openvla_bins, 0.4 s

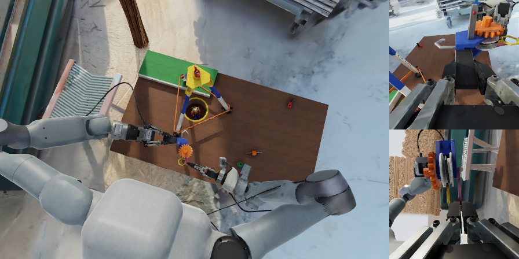R -22 141 1153, -91 -39 13, 9 12 99, 3. L -90 43 1156, 94 18 28, -16 98 -10, 24. Camera 1541, 0 -24 -97

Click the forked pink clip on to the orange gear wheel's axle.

128 126 128 128 128 128 0 128 128 128 128 128 128 0
